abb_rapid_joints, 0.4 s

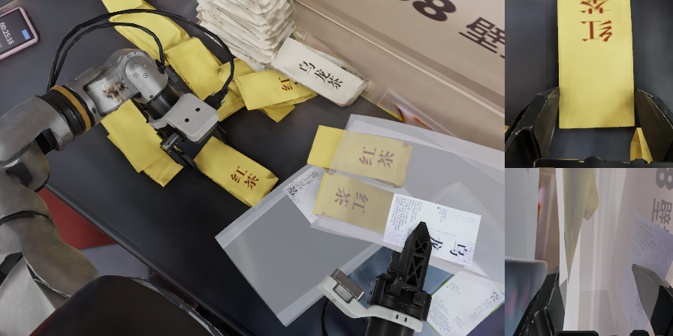R joints 18 -13 2 -34 -77 -14 10, 282 -118 132, 96 29 -1, -1 6 100, 50. L joints -31 65 -37 20 -24 -10 -77, 245 170 14, -3 -70 -71, -100 3 1, 56. Camera 103 -12 697, 23 17 -96, 59 -81 0
T_ROB_R: MoveAbsJ [18.0,-13.2,1.5,-34.5,-77.2,-14.1,9.5], vmax, fine, tool0;
T_ROB_R: g_MoveTo 50.1;
T_ROB_L: MoveAbsJ [-30.7,65.1,-36.6,20.5,-24.3,-10.3,-77.0], vmax, fine, tool0;
T_ROB_L: g_MoveTo 55.6;

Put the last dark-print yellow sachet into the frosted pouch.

T_ROB_R: g_MoveTo 8.6;
T_ROB_L: MoveAbsJ [-34.2,75.2,-32.8,9.0,-32.0,0.6,-81.3], vmax, fine, tool0;
T_ROB_L: g_MoveTo 15.4;
